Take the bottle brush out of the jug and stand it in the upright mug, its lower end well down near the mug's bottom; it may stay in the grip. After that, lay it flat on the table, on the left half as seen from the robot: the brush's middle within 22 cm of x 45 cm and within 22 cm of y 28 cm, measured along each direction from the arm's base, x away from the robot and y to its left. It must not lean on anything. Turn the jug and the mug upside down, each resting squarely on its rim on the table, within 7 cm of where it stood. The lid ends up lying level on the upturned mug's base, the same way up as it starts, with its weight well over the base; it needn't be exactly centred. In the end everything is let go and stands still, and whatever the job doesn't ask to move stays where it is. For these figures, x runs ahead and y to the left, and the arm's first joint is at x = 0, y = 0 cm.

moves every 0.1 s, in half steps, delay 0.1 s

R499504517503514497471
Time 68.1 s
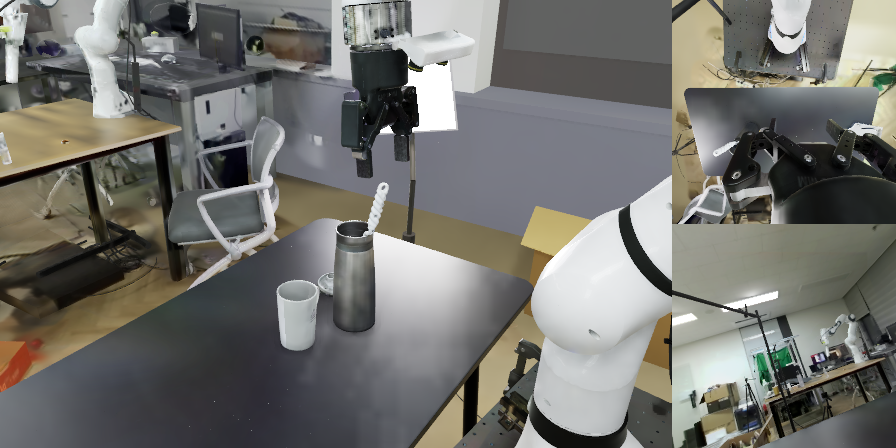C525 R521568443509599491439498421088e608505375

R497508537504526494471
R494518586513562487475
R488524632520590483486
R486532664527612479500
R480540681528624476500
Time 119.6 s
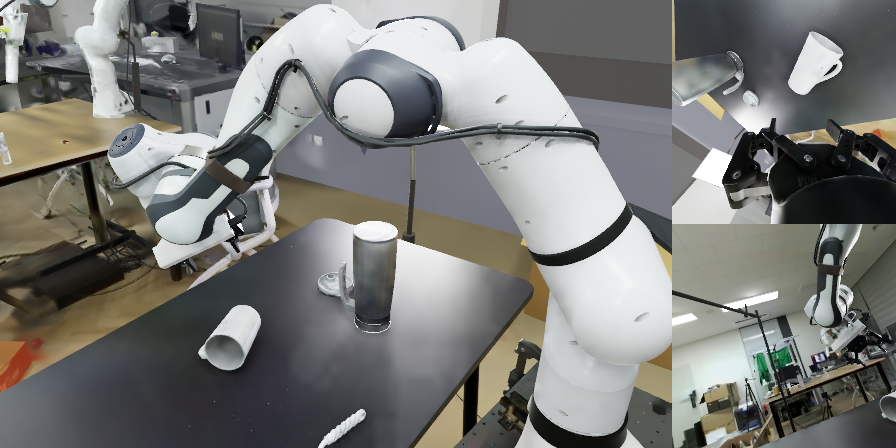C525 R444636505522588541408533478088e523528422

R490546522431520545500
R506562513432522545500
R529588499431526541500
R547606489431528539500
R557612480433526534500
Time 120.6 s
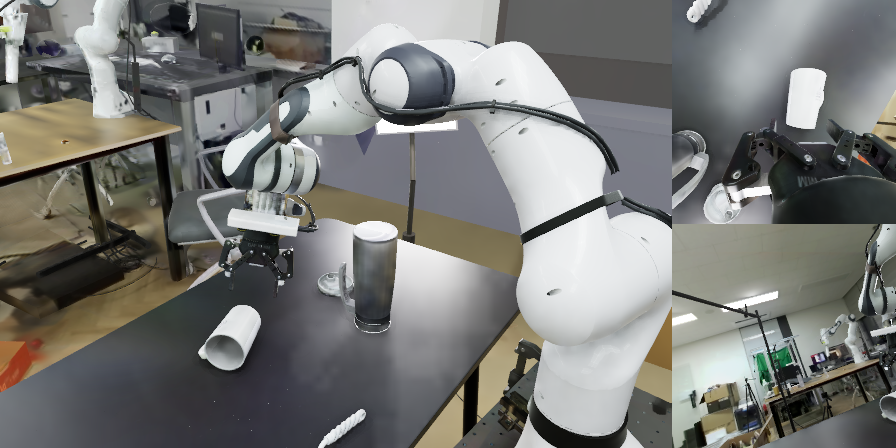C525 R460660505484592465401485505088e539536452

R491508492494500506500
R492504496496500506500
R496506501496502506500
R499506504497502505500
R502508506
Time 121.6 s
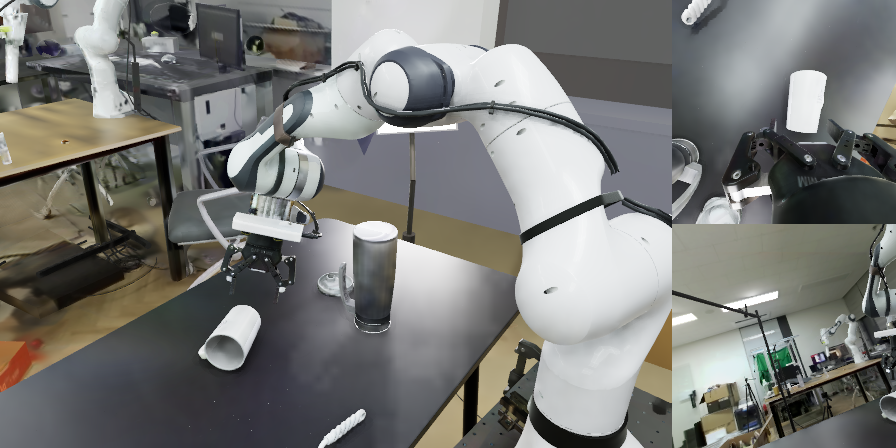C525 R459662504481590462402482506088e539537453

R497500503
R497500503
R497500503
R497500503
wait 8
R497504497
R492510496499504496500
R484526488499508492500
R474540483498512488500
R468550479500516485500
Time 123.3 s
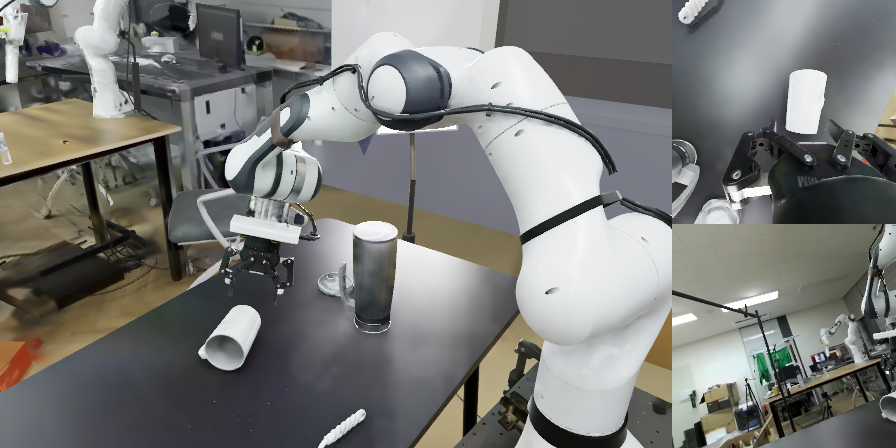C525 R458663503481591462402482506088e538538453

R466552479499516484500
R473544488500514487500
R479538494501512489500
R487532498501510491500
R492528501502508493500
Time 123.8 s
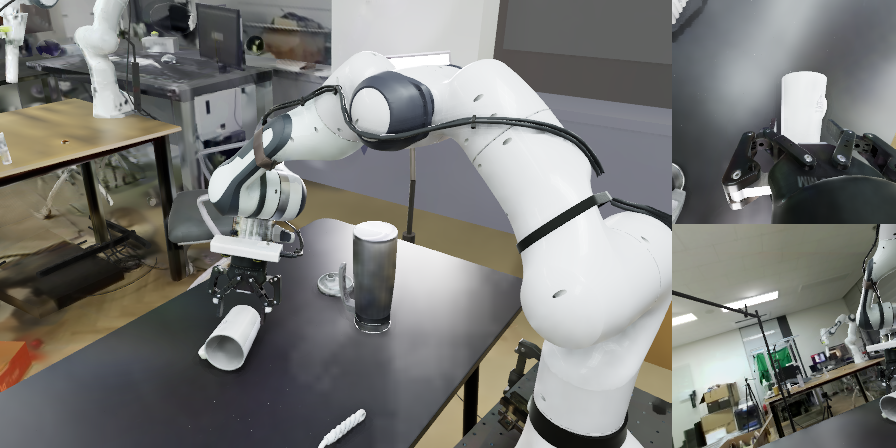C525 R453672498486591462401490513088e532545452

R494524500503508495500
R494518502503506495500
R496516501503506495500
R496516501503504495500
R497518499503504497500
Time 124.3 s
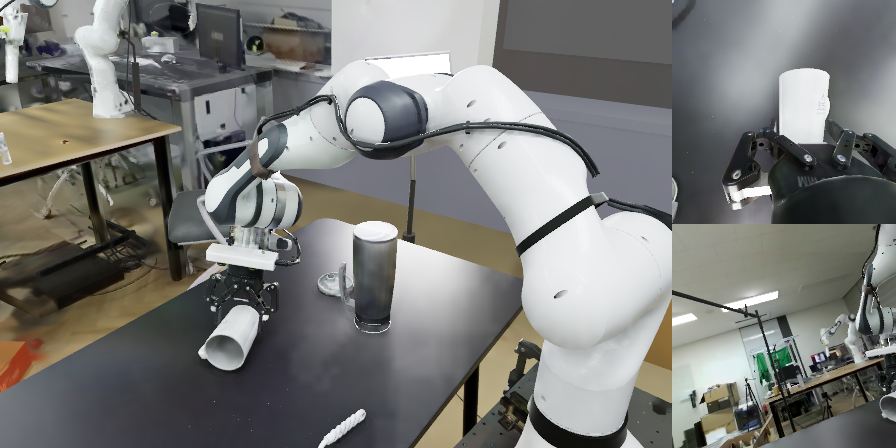C525 R452676497487591462401491514088e531547452

R497518499
R500512500
R501506502
hold
hold
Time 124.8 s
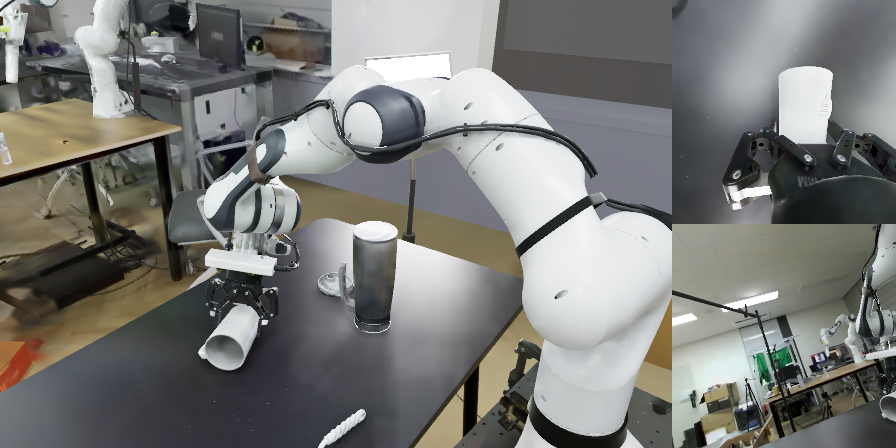C525 R451678497487592462401492514088e530549452

hold
hold
R502500499501502497460
R502500499499502498460
R501500497499500498460
R501500497500500500460
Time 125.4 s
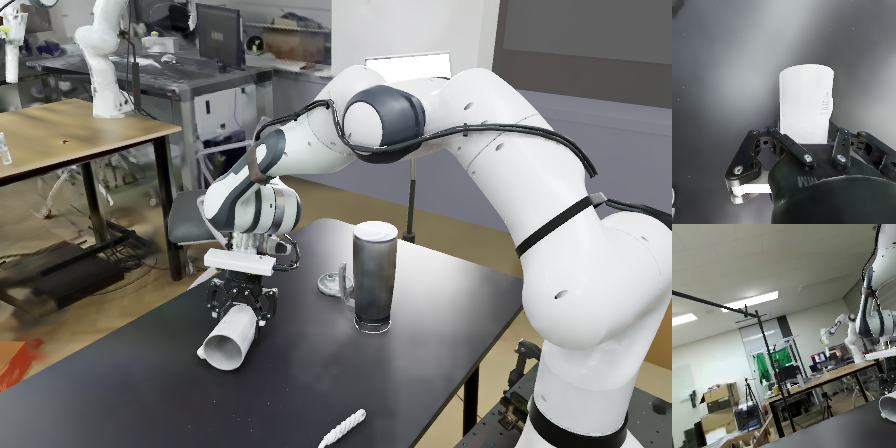C525 R451678497487592463402492516079e530549452

R501500497500500500460
R501500497500500500460
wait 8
R501492497
R501484497
R503464501503502495490
R504446505505504490490
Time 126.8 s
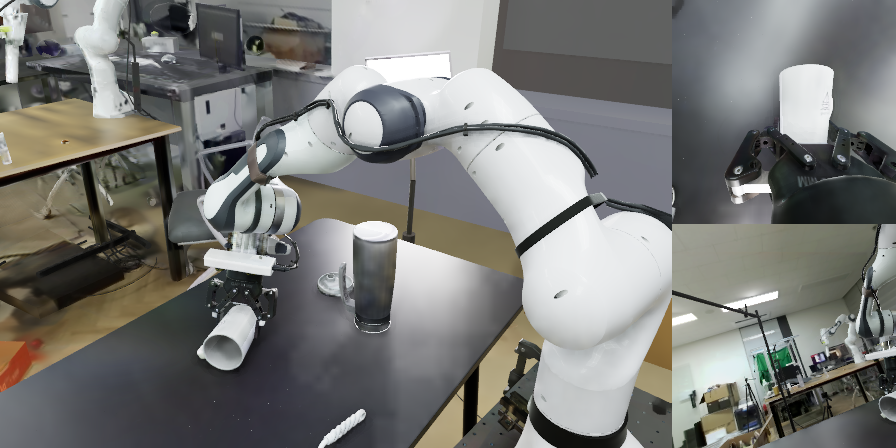C525 R451678497487592463402493516079e530549452

R509428516516510478490
R512412525526514469490
R521406533537520457490
R527406533544524448490
R537414530549526444490
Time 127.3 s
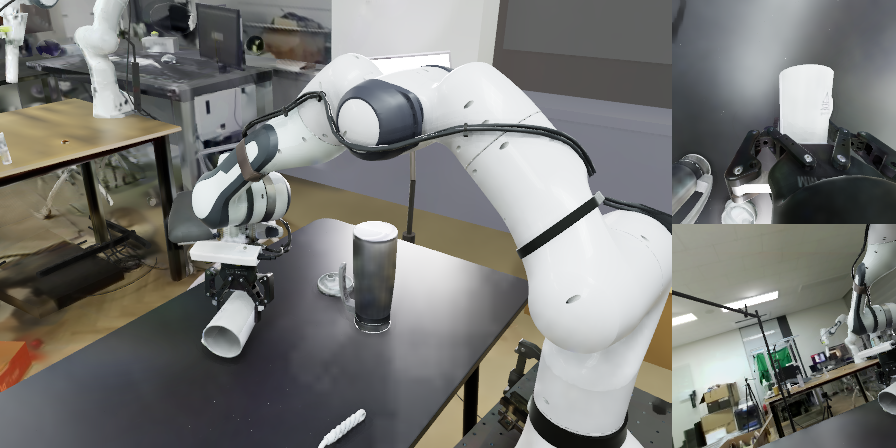C525 R453671503500598479403506525079e527544446

R541422529552528446490
R548432526554528447490
R552438525557528448490
R559446521560528451490
R561454518563526453490
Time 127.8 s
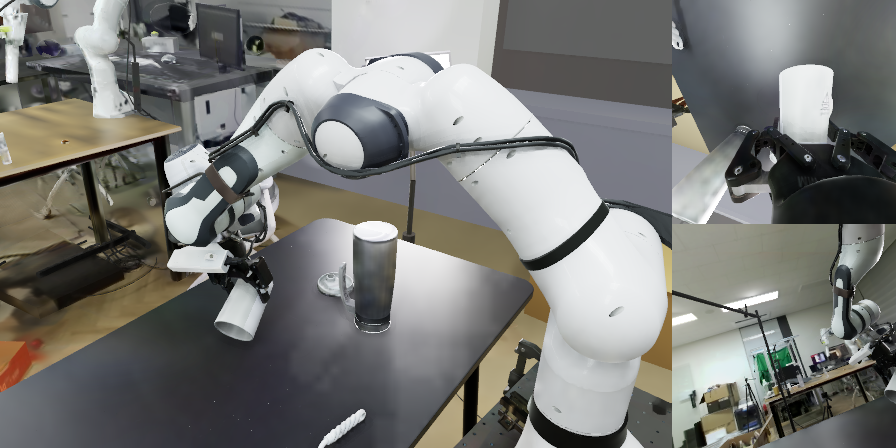C525 R460662507532594511415524547079e518542431

R563462513565524454490
R564466511568522455490
R562466511570518457490
R562462511573516458490
R558462511574512462490
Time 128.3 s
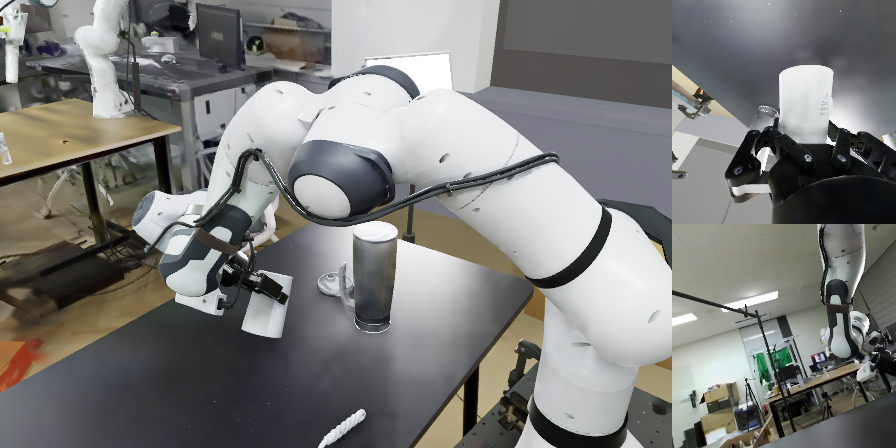C525 R473661508558571539430520568079e510547417

R556462509574510464490e464570427
R545474509564506469490e469572443
R537484509553506475490
R523494512536504482490
R510498511525502486490
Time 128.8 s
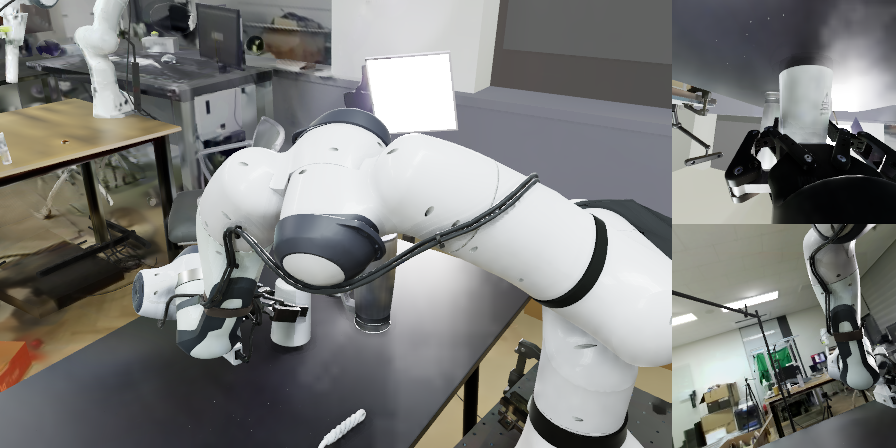C525 R484664508571542557436504577079e504559406

R495490512516502491490
R486484509510502493490
R483488507504502494490
R485492507
R485494507
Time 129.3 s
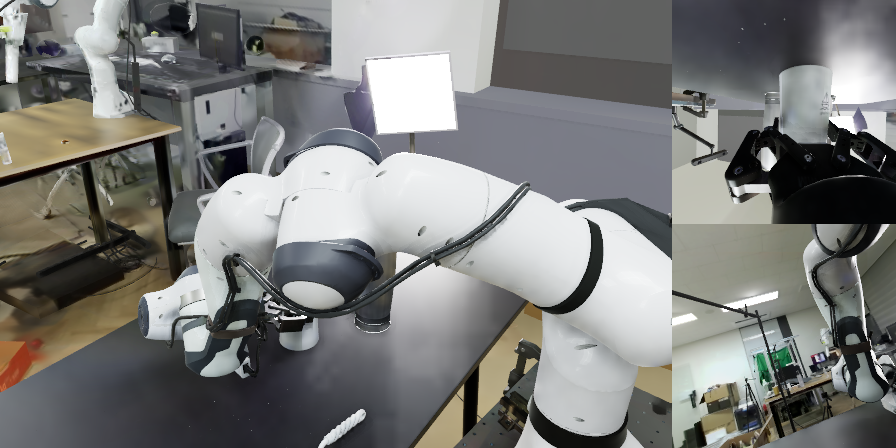C525 R486667509573535560436500577079e502565405

R485498507
R485498507
R485498507
R485498507
R485498505
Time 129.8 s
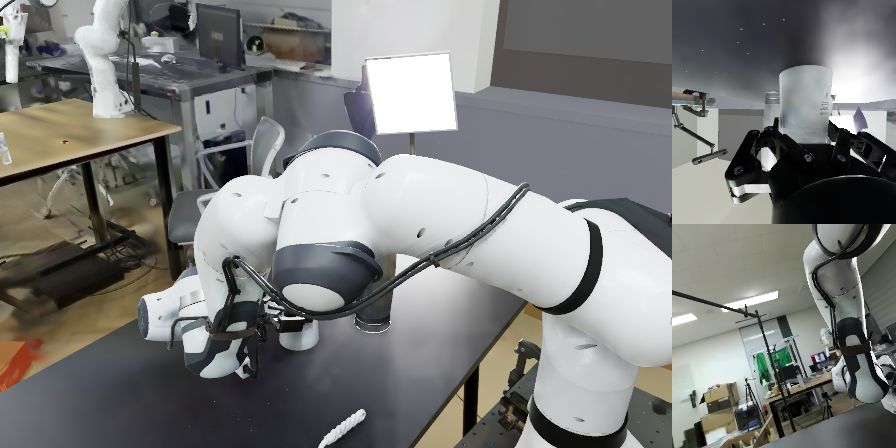C525 R486667509573534560437500577079e502565405

R485498505
R485498505
R485498505
R485498505
R485498505501500497514
R485498505501500497509
R485498505501500497509
R485496505
R485492505
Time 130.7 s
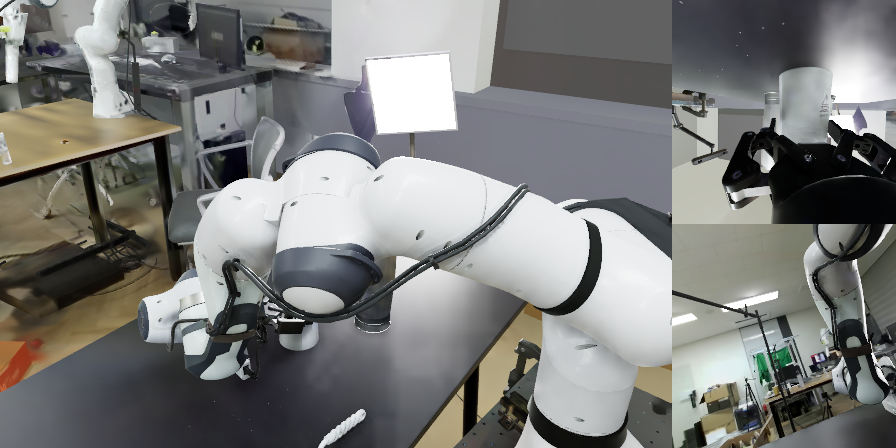C525 R486667509573533560436500577088e502566405

R490490503
R496490499
R497492499
R499494498
hold
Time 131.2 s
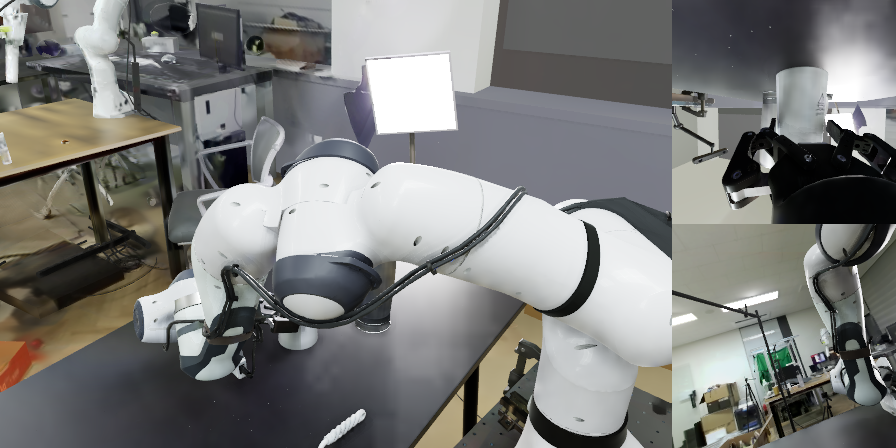C525 R484666510573532560437499577088e502568405

hold
R495494491
R484488484
R461472462
R438458444
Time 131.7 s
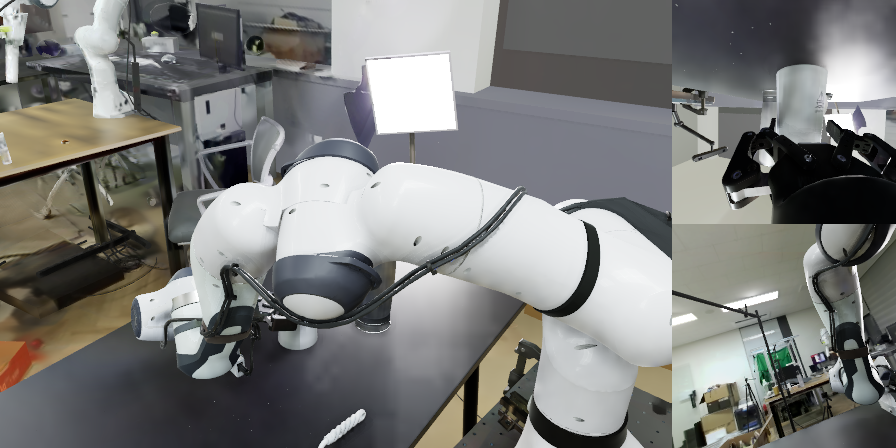C525 R483665509573532560437501577088e502568405

R430442447500504513460
R432432459501508523460
R456416506502518546460
R478402549502528566460
R502396590503542587467
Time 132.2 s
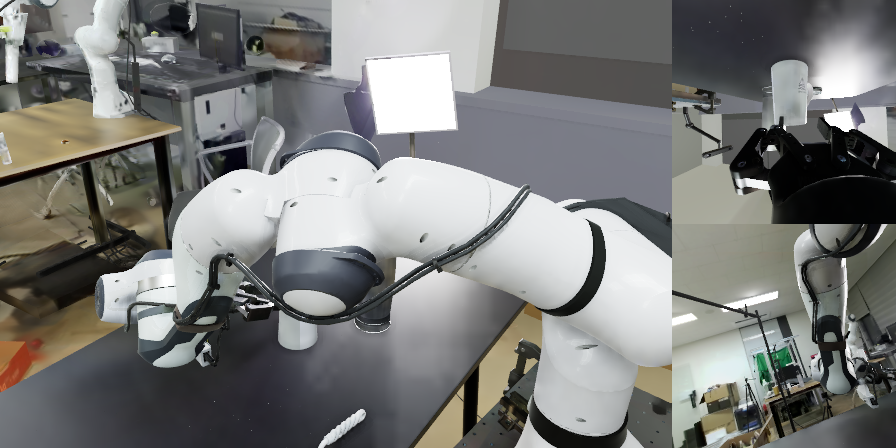C525 R471654504572539558440493579058e503563404

R517400612501552601478
R532424614499560601488
R537446604498564599500
R540486586495568590500
R540518573495570582500
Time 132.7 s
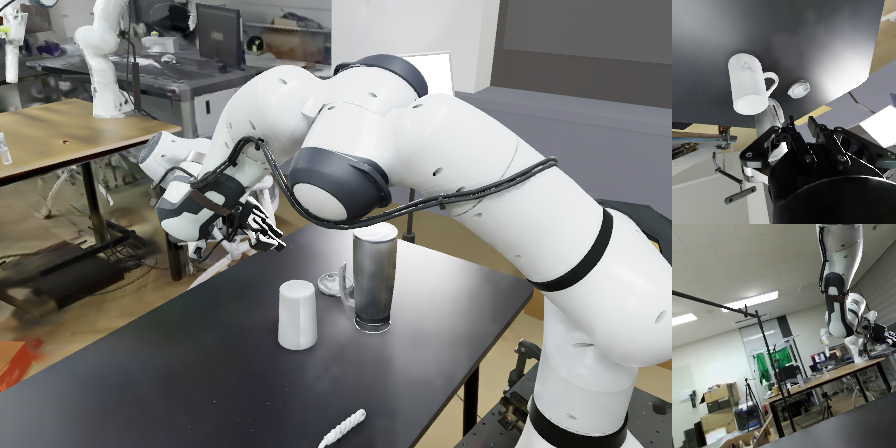C525 R474636528555576536481469593031e512544420

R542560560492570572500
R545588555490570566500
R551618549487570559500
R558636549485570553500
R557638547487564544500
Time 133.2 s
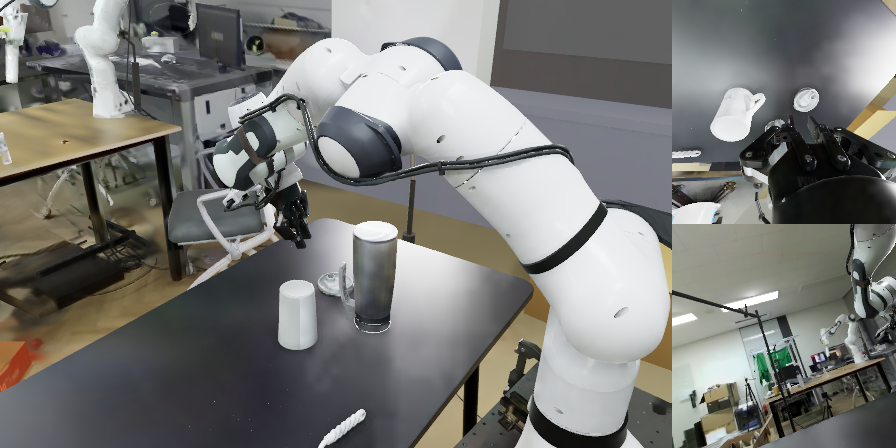C525 R486647543527596509534481592031e522542437

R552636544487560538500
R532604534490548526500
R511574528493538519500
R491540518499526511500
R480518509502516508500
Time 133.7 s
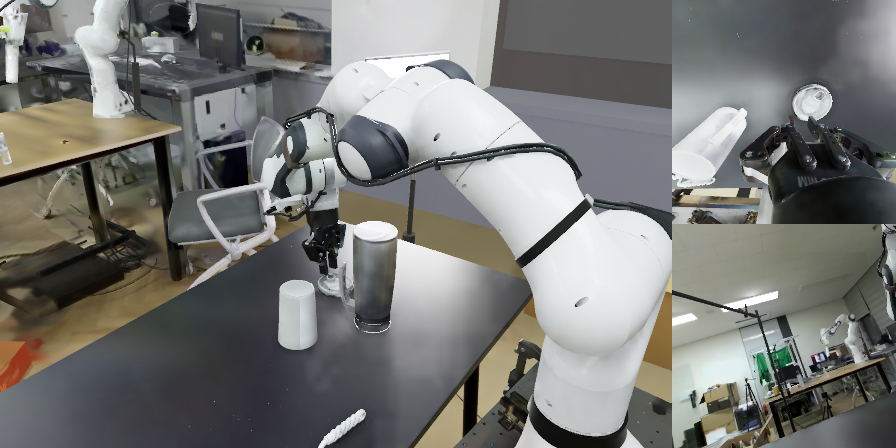C525 R498668550509599494561500579031e529550452

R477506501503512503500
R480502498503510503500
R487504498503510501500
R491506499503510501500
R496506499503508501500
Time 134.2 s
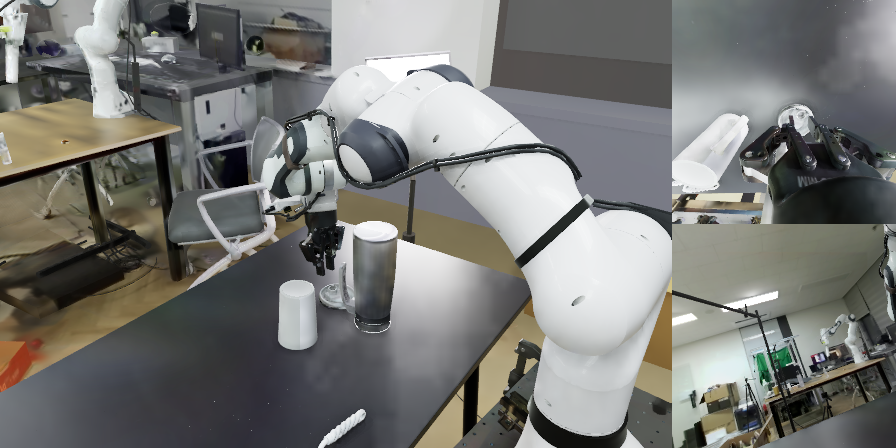C525 R496669550507600493563501577031e529551453

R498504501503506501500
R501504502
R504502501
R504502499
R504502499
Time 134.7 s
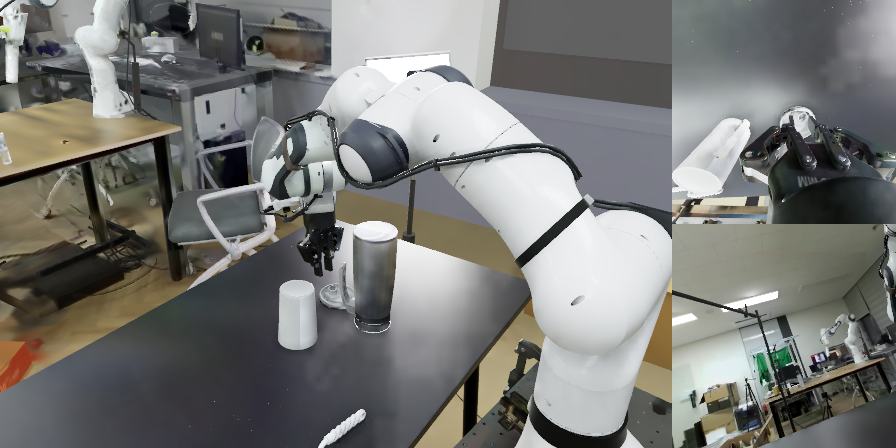C525 R495669551506600494566500575031e529552453

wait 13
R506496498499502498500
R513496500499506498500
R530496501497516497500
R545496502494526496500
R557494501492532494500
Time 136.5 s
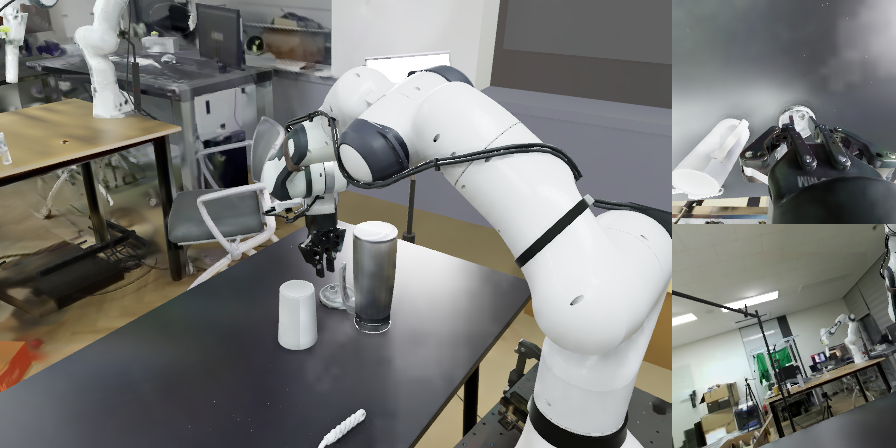C525 R497670551506600494568500573031e529552453

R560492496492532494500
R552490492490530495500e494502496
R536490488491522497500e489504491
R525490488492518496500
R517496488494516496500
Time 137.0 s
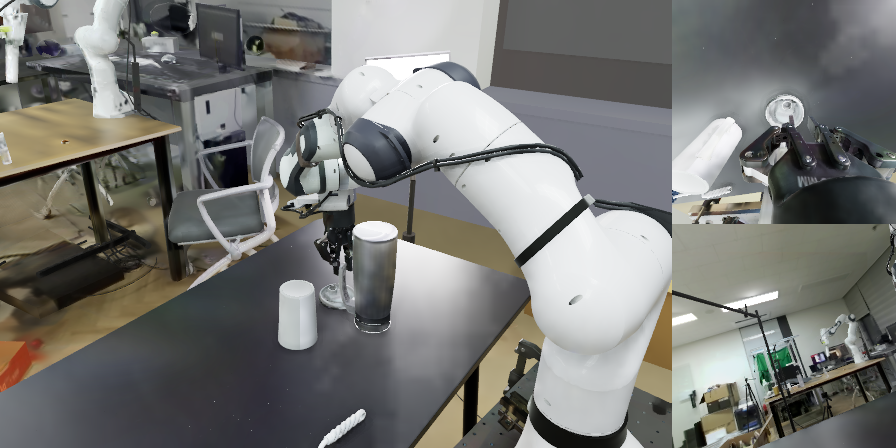C525 R507670552508599490579500562031e531551454

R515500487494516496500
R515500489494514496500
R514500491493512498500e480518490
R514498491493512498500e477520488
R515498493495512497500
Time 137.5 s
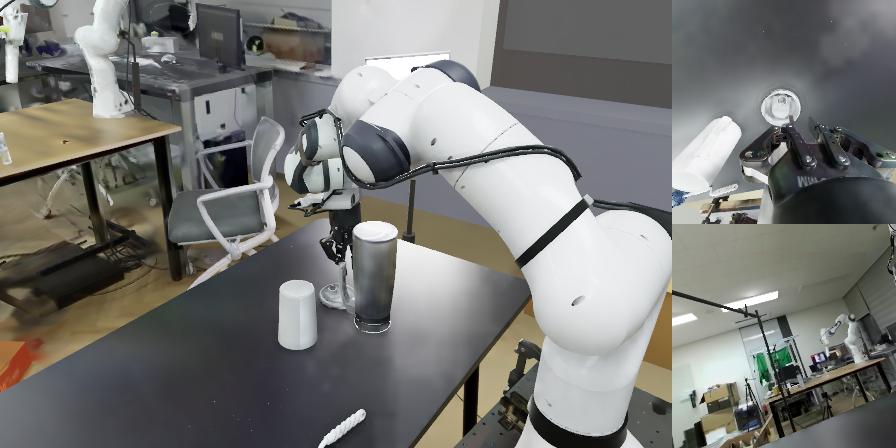C525 R511669551508599488584500555031e530551454

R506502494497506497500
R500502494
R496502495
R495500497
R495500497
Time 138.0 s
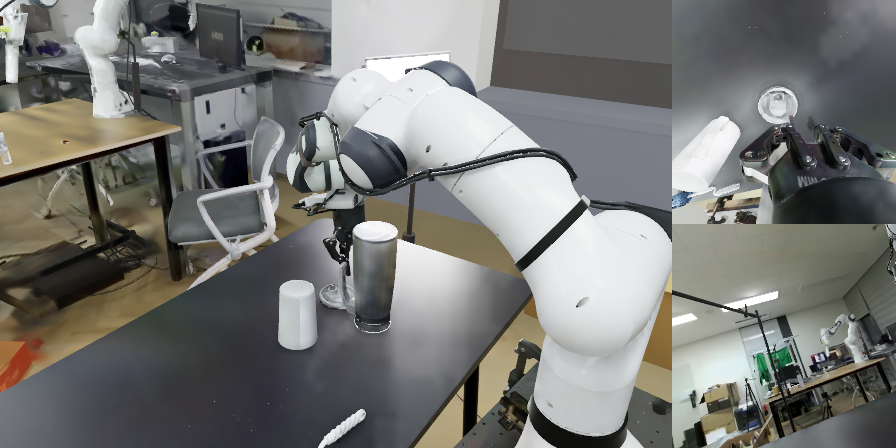C525 R513669550508599487586500552031e529552453

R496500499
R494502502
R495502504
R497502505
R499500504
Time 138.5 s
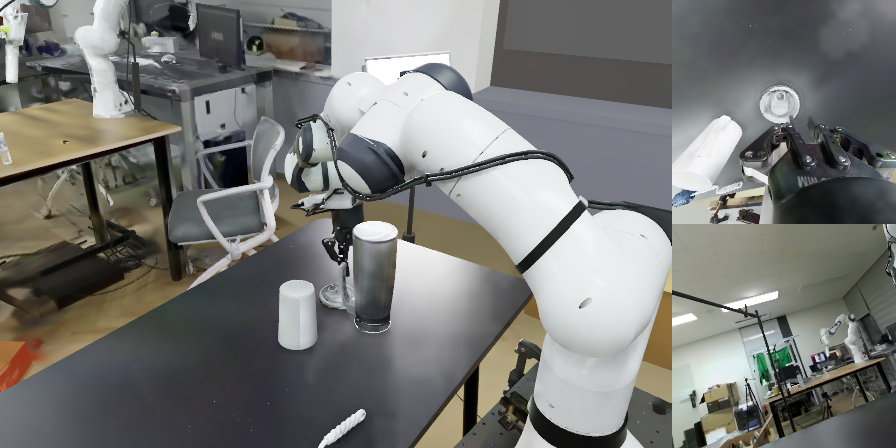C525 R512669550509599486586500551031e527553452

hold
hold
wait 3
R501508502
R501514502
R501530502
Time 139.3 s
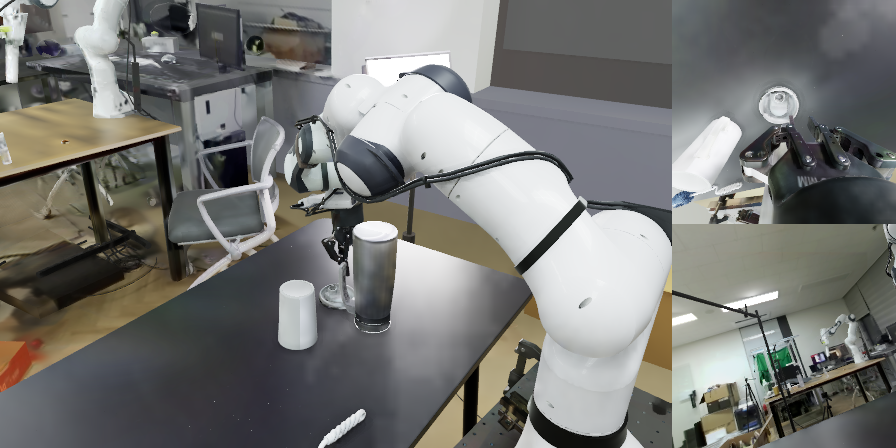C525 R512669550509599486586499551031e527554452

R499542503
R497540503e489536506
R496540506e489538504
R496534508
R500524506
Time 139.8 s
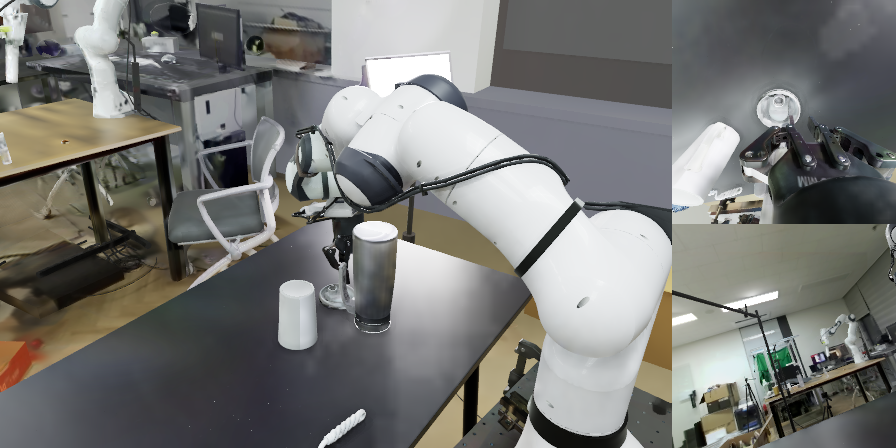C525 R512675550508598485587501550031e527557453

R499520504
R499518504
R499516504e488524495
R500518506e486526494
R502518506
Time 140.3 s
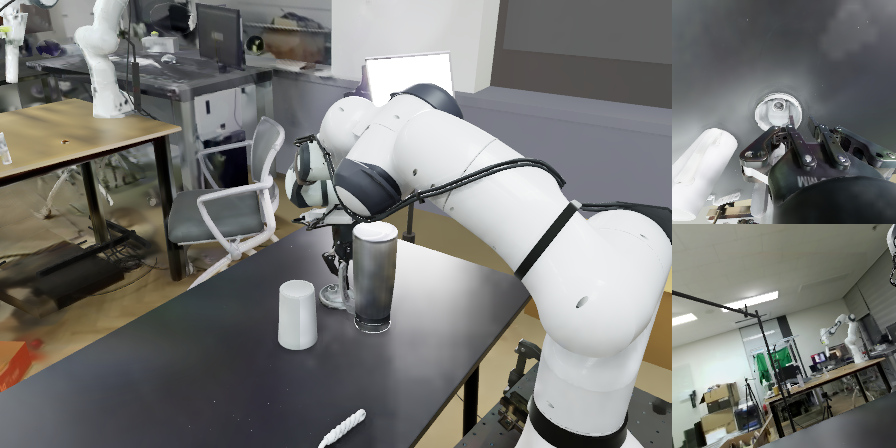C525 R512679550508599485587501550031e526561454

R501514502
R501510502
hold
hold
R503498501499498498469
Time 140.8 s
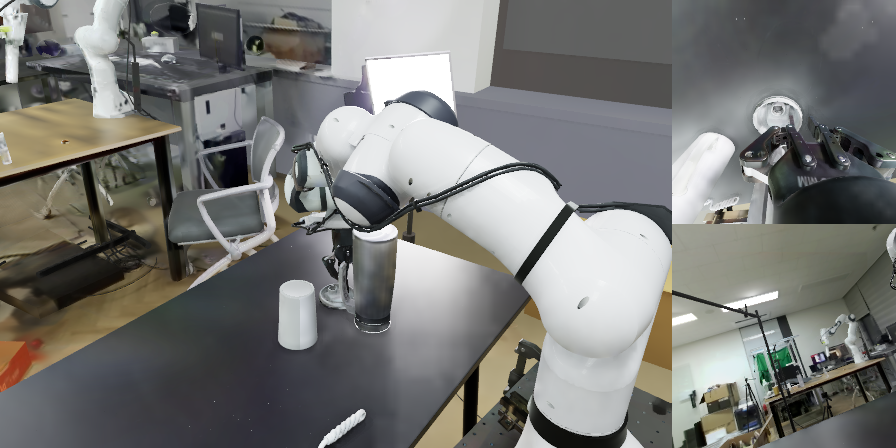C525 R512682551508599485587500550031e525564454

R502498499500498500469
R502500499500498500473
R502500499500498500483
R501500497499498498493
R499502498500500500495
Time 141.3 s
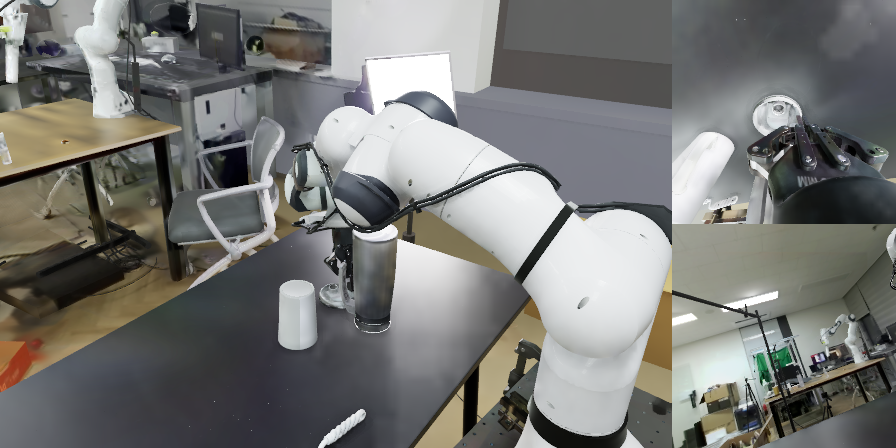C525 R512681551508599485586500551006e525564454

R499500498500500500495
R499500498500500500495
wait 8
R501486504
R501474508
R492436513500496500495
R478402517500494500495
R451370511501482502495
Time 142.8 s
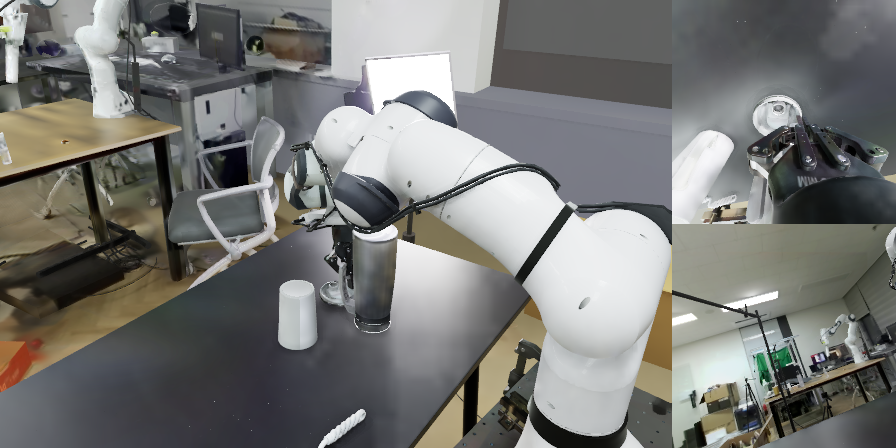C525 R513680551509598485586499551006e525564453

R430350504501474502495
R413350484498464501495e492440467
R404356470498456501495e487444460
R413378450499450498495
R424396438501446497495
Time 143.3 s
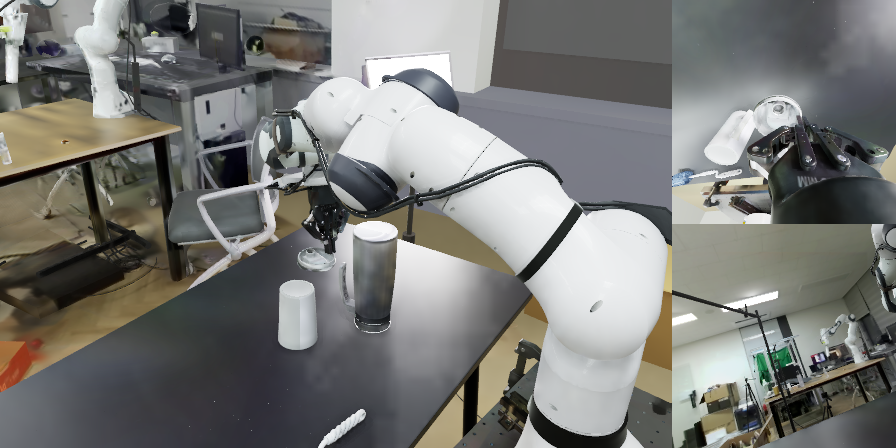C525 R497654551510599488574501568006e523555448

R443420415501444496495
R461434397499444496495
R481456376497444499495
R493472366498442501495
R506498374501450502495
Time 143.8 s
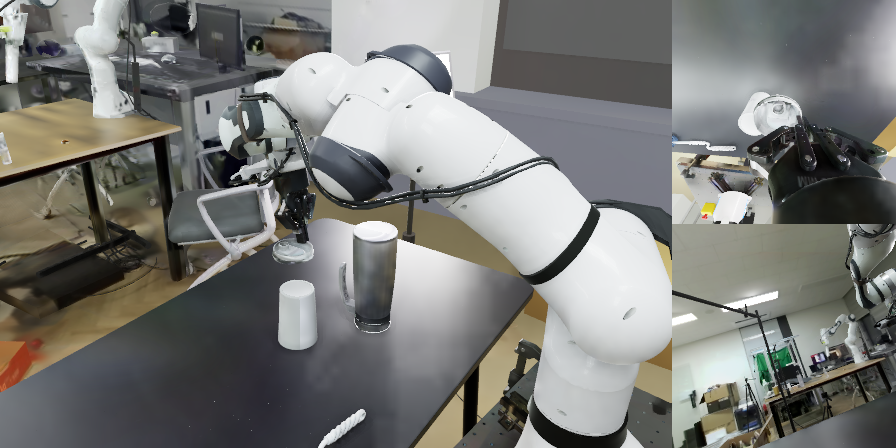C525 R484641535516598492545500590006e518545433

R516518386501458502495
R521530422501472502495e523436446
R521534455501482502495e520458477
R515526482501490504495
R510516497502494506495
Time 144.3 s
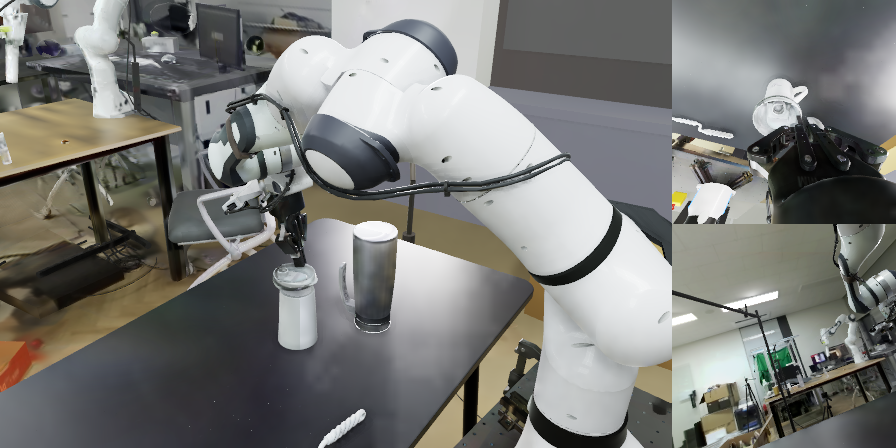C525 R484646518519598495525501597006e517536420

R501506502504496505495
R497502503504498505495
R493502504502498506495
R493502504502498506495
R494500506502498506495
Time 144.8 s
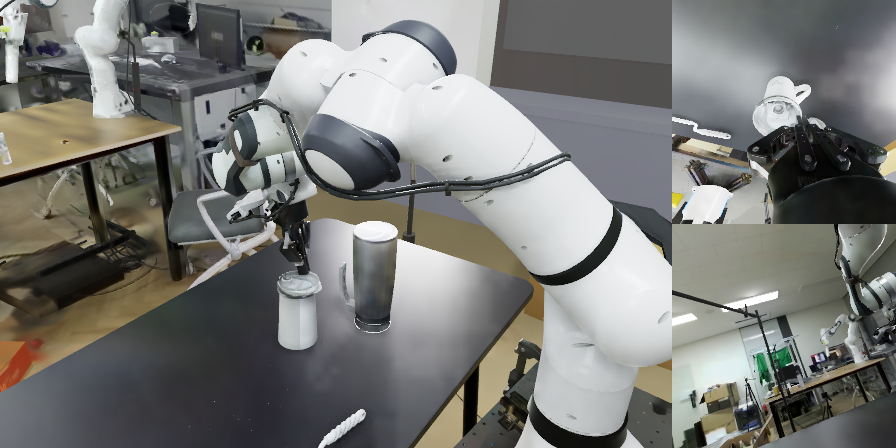C525 R486650517519598494524501597006e517536419

R494496508504498505495
R492496507504498505495
R494496506504498505495
R494496506504498505495
R495496504
R498496501
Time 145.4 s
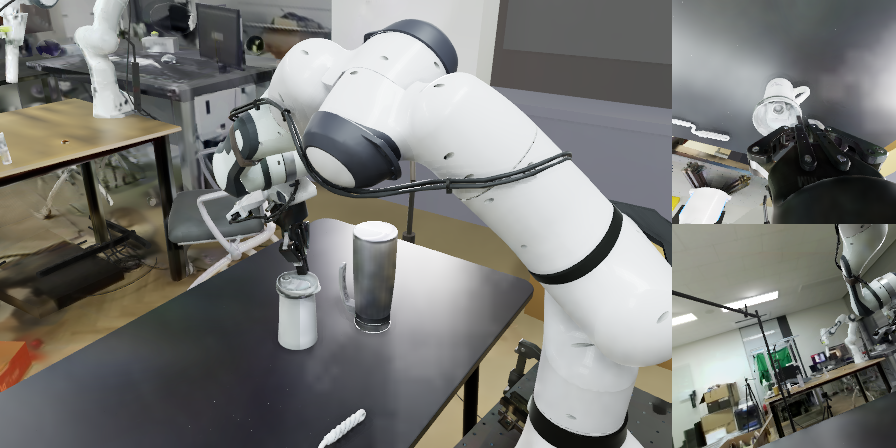C525 R485650518518598496523500597006e517535420

R500496500
R502496499
hold
hold
hold
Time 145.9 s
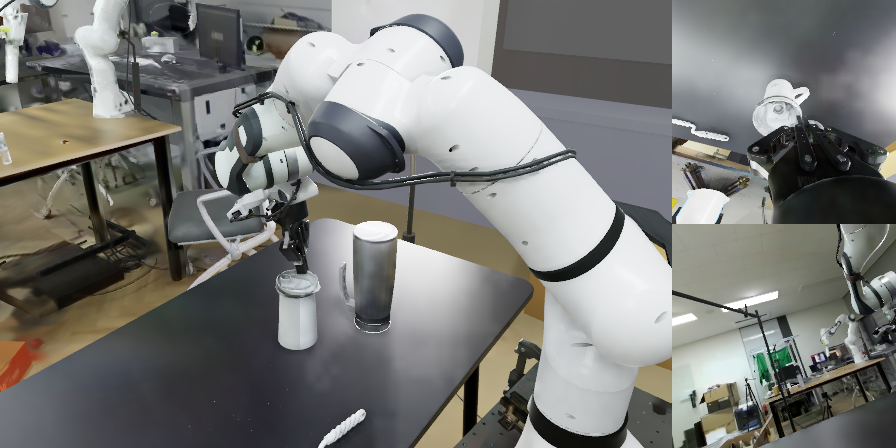C525 R485650518517599496523500597006e518534421

hold
hold
R500500500500502500514
R500500500500502500513
R500500500500502500511
hold
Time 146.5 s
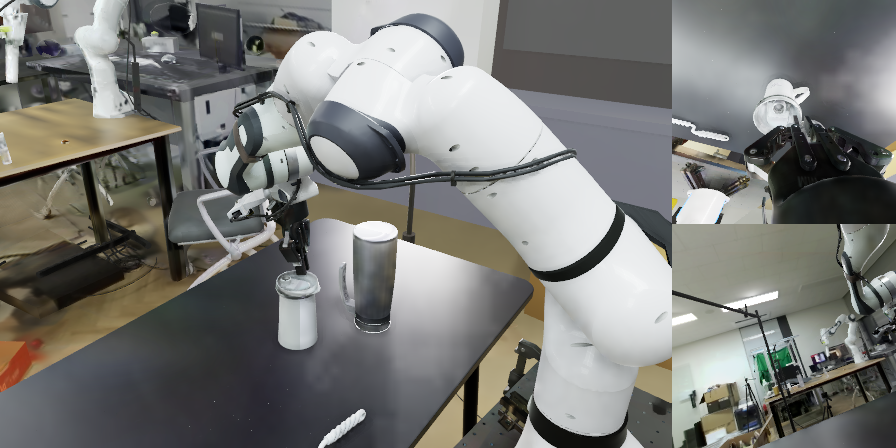C525 R485650518517599496523500597016e518534421

hold
hold
hold
hold
hold
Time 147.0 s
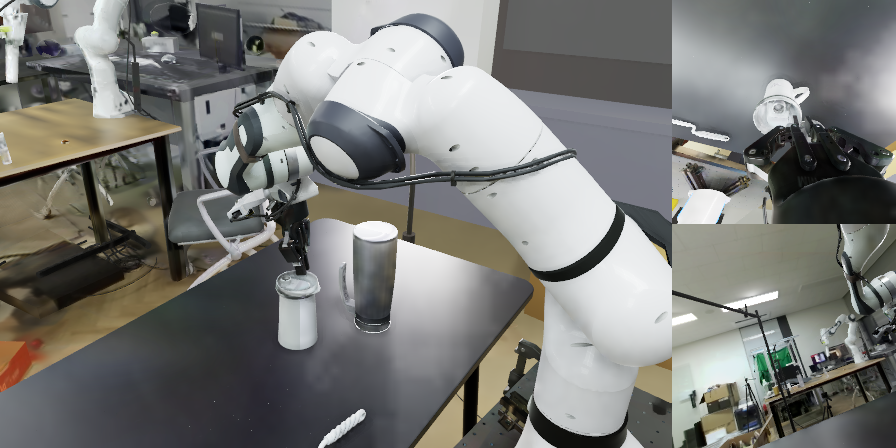C525 R485650518517599496523500597018e519533420

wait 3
R500490500
R500480500
R498452501
R499426498
R499402496499498498540
R499388492497498499540
R498392488497498499540
